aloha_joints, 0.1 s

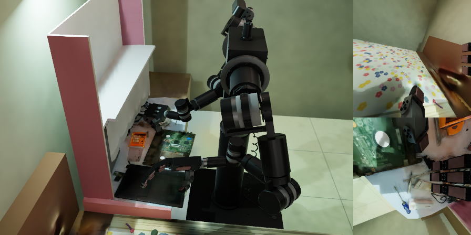R joints 122 -114 -109 -33 -95 58 74, 506 -240 39, 58 25 -78, 25 -96 -12, 61, tips -26 90 163, -22 153 179, -28 176 155, -25 196 128. L joints 105 66 125 119 80 -55 149, 274 492 222, 54 2 -84, -54 -76 -36, 122, tips -34 -91 164, 70 -223 214, 66 -250 188, 62 -267 155. Camera 117 1550 1361, 12 -82 -56, -99 -14 0
[1.838, 1.152, 2.175, 2.071, 1.401, -0.963, 2.593, 1.00, -0.034, -0.091, 0.164, 0.070, -0.223, 0.214, 0.066, -0.250, 0.188, 0.062, -0.267, 0.155, 2.138, -1.989, -1.906, -0.575, -1.652, 1.009, 1.300, 0.52, -0.026, 0.090, 0.163, -0.022, 0.153, 0.179, -0.028, 0.176, 0.155, -0.025, 0.196, 0.128]

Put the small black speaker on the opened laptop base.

[1.838, 1.152, 2.175, 2.071, 1.401, -0.963, 2.593, 1.00, -0.034, -0.091, 0.164, 0.070, -0.223, 0.214, 0.065, -0.250, 0.188, 0.062, -0.267, 0.155, 2.154, -1.991, -1.920, -0.533, -1.651, 1.021, 1.332, 0.52, -0.026, 0.090, 0.164, -0.020, 0.151, 0.177, -0.028, 0.176, 0.155, -0.025, 0.196, 0.128]
